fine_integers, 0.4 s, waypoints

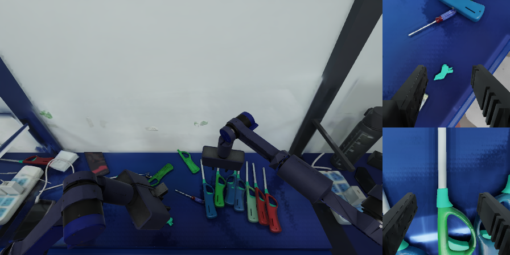R 751 -117 45, 26 -4 -96, -19 -98 -1, 48. L 545 89 159, 28 -38 -88, -80 -60 0, 33. Base. Camera 295 0 693, 74 1 -67, 0 -100 -1
75085,-11651,4457,30803,-2961,4133,4764,54545,8857,15886,25512,-12741,6399,3316,0,0,0

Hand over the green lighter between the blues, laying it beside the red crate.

75511,-11662,3316,30765,-2644,4021,3821,54532,8863,15877,25533,-12614,6353,5961,-1,0,-4
